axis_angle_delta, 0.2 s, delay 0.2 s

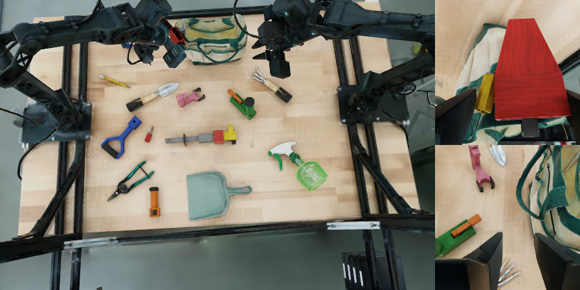R 120 -123 175, 7 66 -74, 99 2 11, 26. L 201 103 136, 32 -50 -81, 87 48 5, 68. Camera -319 11 986, 22 -1 -98, -6 -100 -1

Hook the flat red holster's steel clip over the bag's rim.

right rotation: -0.88 -0.05 0.48 0.1; gripper: 2.7
left position: -0.1 0.1 -0.9; rotation: -0.77 0.62 0.14 0.3; gripper: 2.8
